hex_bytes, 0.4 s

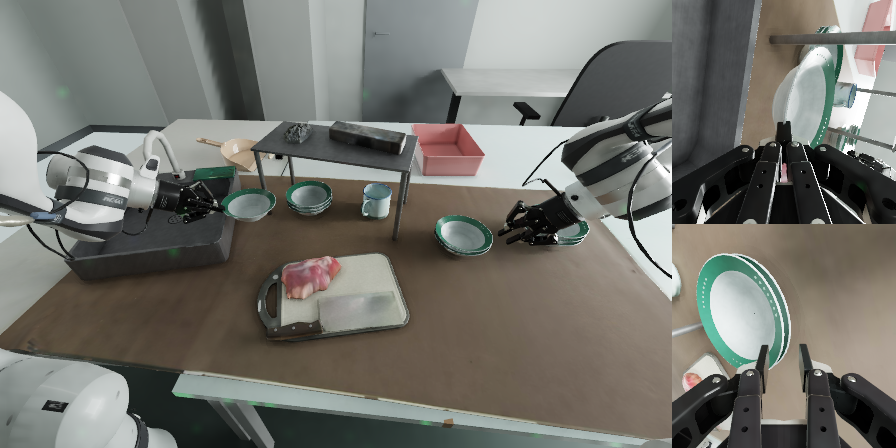R 441 530 559, -49 82 28, 71 57 -42, 30. L -338 487 646, 72 59 37, 52 -81 27, 3. Camera 623, -1 65 76, 100 2 0

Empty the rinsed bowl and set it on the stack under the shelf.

800800800800800800A8363390DA1A80E8E075FFFA
